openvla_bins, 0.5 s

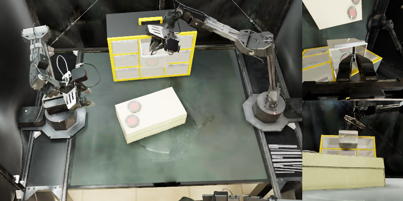R 1 -216 1326, -49 58 66, -85 -14 -51, 11. L -233 -10 1206, 68 25 69, -27 -79 55, 61. Camera 1264, 0 -56 -83

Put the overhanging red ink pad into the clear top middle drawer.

128 128 128 128 128 128 0 128 128 128 128 128 128 255
